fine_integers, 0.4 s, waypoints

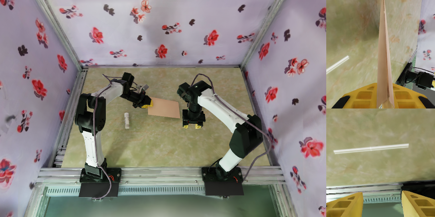R 199 -147 167, -18 0 -98, -6 -100 1, 39. L 353 59 116, -13 -82 -55, -11 -54 83, 6. Camera -175 -1 960, 51 -1 -86, -1 -100 0
19861,-14723,16720,31206,-902,-2815,3887,35348,5853,11588,21458,-1928,-757,588

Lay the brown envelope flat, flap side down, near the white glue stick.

19696,-14741,16737,31213,-955,-2951,4018,33032,6096,10496,20880,-1276,-2780,0
